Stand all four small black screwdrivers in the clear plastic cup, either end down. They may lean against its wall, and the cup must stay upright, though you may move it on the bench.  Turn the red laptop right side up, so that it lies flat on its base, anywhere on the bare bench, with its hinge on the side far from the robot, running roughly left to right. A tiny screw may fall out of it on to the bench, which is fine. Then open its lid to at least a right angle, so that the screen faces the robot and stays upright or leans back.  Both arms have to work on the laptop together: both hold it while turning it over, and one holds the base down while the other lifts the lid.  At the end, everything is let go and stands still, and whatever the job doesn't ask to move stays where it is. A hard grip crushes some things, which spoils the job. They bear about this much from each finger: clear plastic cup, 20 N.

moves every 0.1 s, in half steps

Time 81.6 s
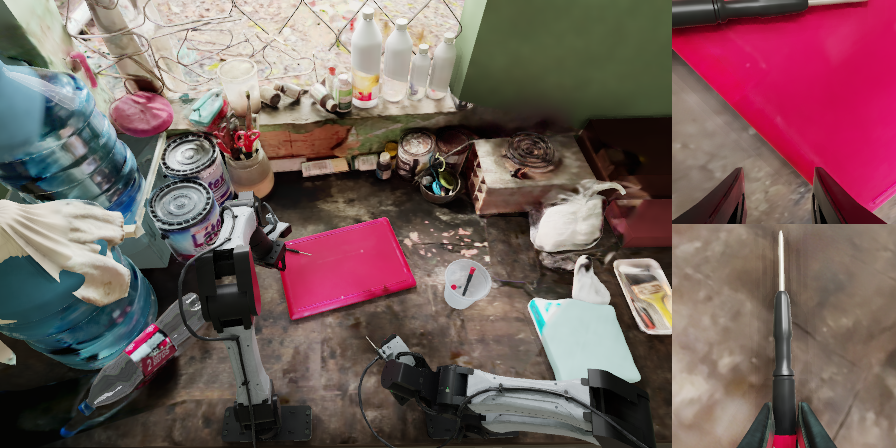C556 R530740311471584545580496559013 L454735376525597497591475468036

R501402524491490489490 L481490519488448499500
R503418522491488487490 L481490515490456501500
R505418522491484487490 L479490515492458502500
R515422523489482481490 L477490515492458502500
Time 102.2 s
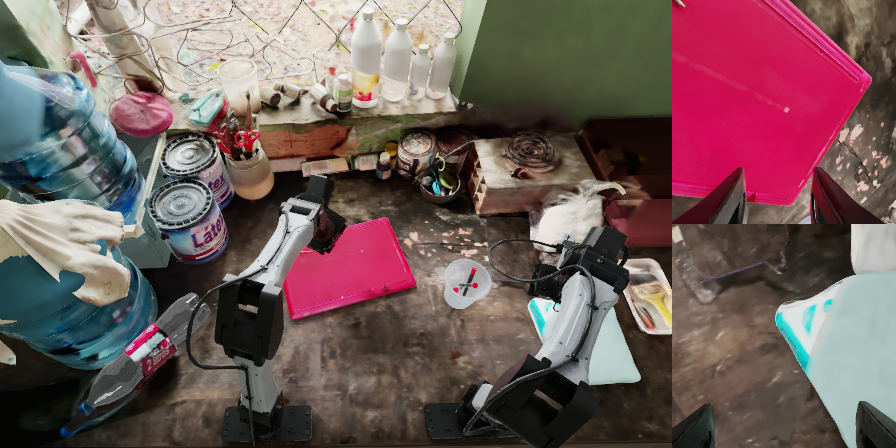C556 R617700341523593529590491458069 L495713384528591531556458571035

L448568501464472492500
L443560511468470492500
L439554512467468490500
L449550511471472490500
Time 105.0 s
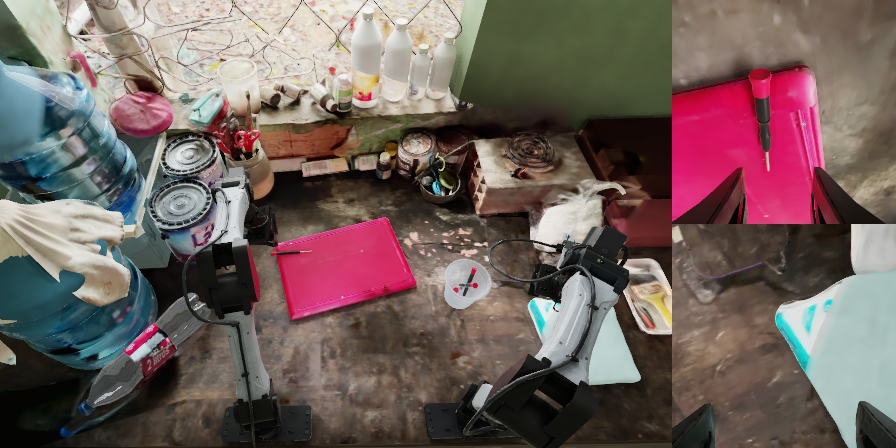C556 R617700341523593529590491458069 L454727393531595506493496600035

L499538490486496495500
L498522494492496498500
L500506498
hold
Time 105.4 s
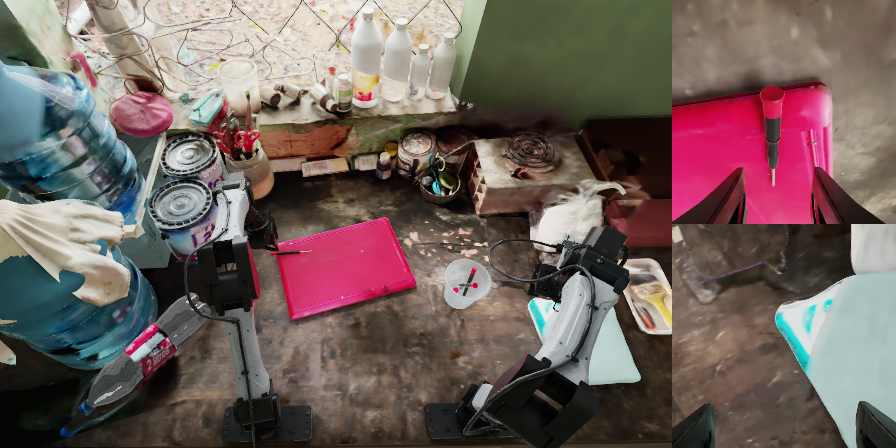C556 R617700341523593529590491458069 L454731392533594502491501600035

hold
L504520498500504500495
L508536498500506500495
L510544495498508500500
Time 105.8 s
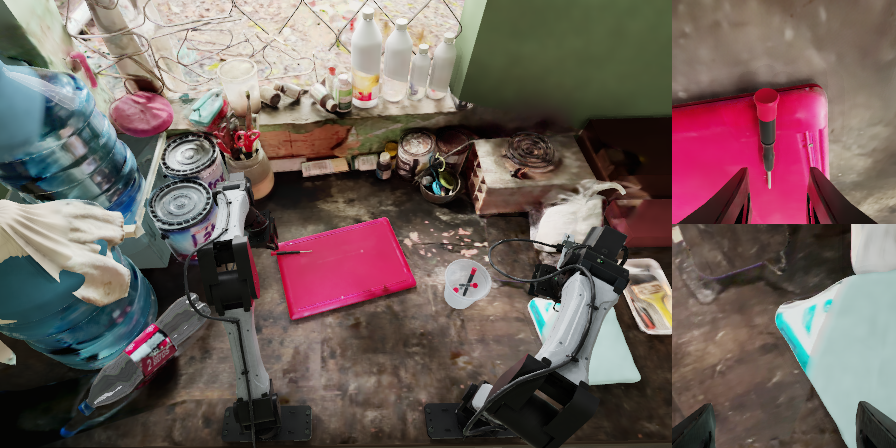C556 R617700341523593529590491458069 L454732393533594503491500600031

L513550489496508500500
L513548489496508500500
L513544489496506500500
L511534491496506500500
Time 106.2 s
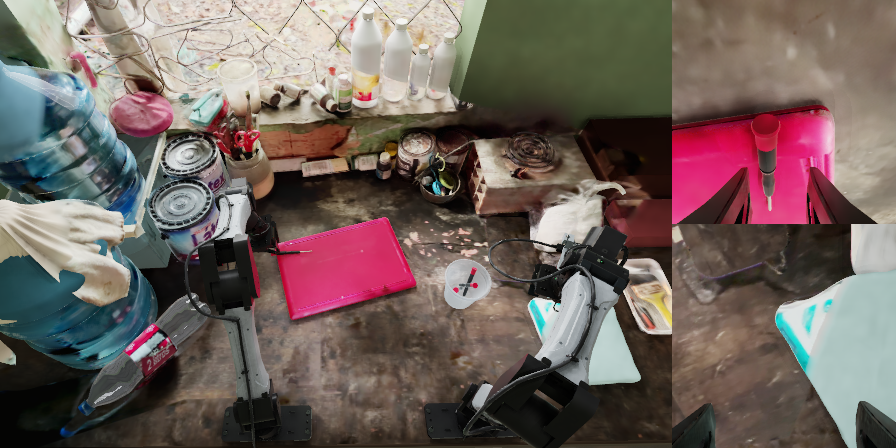C556 R617700341523593529590491458070 L454737393533594503491500600031

L513532491496506500500
L513532491496506500500
L513534491496506500500
L515530489496506500500
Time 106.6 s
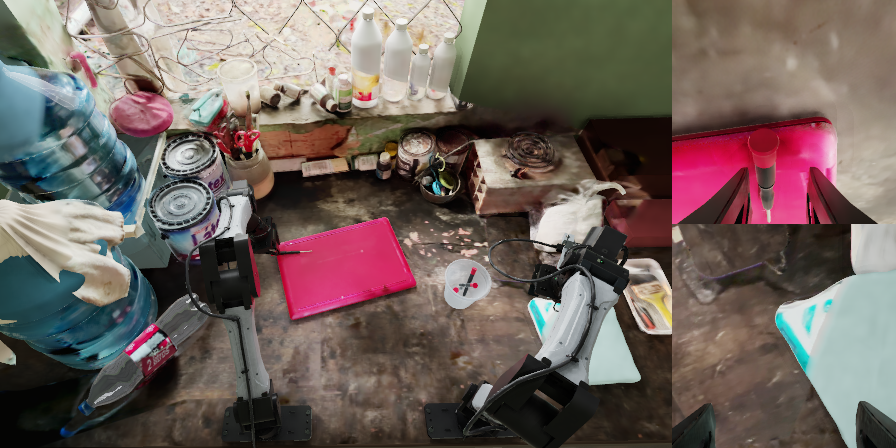C556 R617700341523593529590491458070 L454740393533594503491500600031

L515528489496506500500
L513528489498506500500
L513526491498506500469
L515522487496506500469
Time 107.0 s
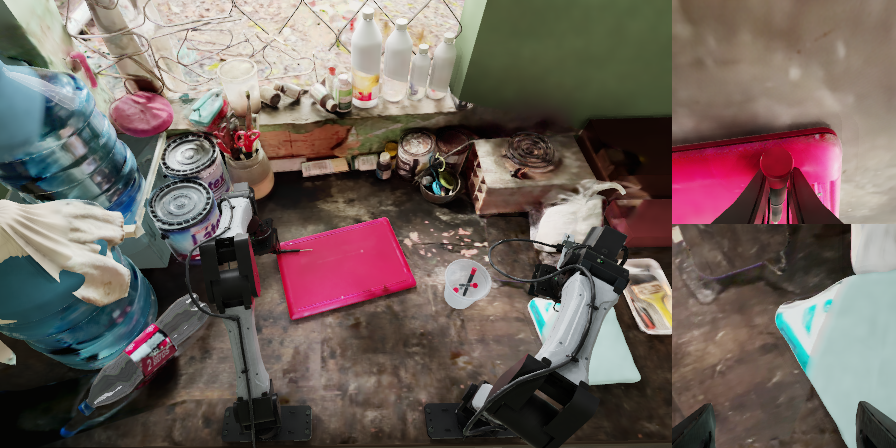C556 R617700341523593529590491458070 L454742393533594503491500600012

L513518491496506500488
L513516491498506500488
L513516491498506500488
L513516491498506500490
L513516491496506500490
L513516491496506500490
L513516491
L513514491
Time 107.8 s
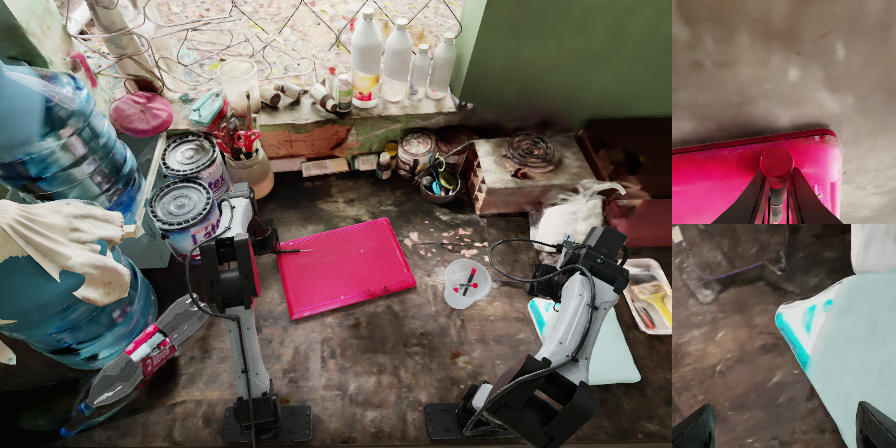C556 R617700341523593529590491458070 L454742393533594503492500600012

L513514491
L513514491
L511486491
L508460492
L516436495502506502490
L515414513514508503490
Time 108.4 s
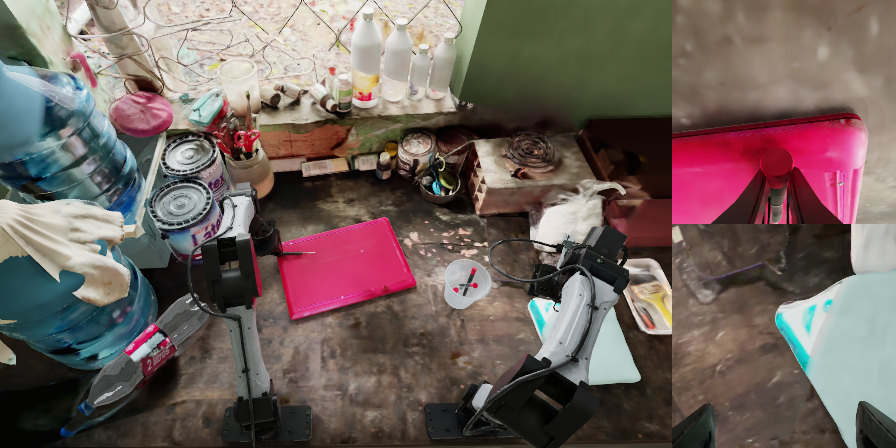C556 R617700341523593529590491458070 L456740390534594497494506600012

L529404510524520507490
L541390510535530510490
L556382507543538513490
L560388496543540515490
